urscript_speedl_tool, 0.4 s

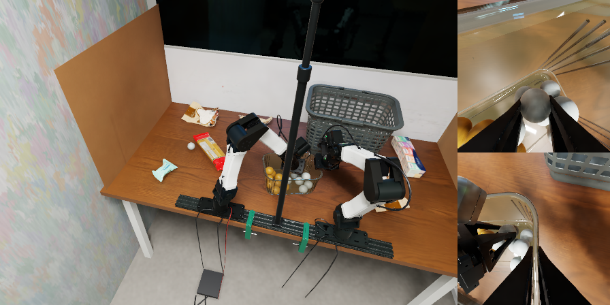R 411 901 896, -14 85 52, 99 14 4, 7. L 333 961 924, 42 83 36, 86 -25 -45, 33. Camera 1022, 0 68 74, 100 0 0

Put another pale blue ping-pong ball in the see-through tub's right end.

speedl(in_tool([0.000, 0.000, 0.000, 0.00, 0.00, 0.00]), a=5) # right
rq_move(255) # right
speedl(in_tool([-0.001, -0.001, 0.000, -0.01, 0.00, 0.00]), a=5) # left
rq_move(134) # left
